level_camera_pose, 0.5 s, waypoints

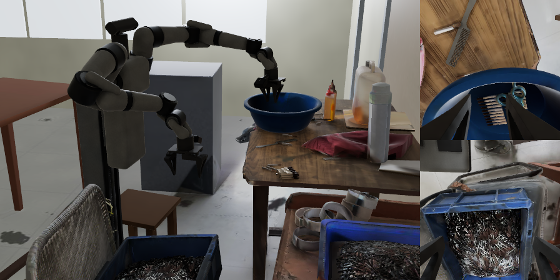R -78 679 1535, 4 100 -1, 95 -4 -31, 89. L 259 548 1998, 6 100 -1, -81 6 58, 35. Camera 719, 0 34 94, 100 0 0
R480670634504600499595496469089 L565637750506600499419506558035

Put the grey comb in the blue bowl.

L559658726494600497454500589039
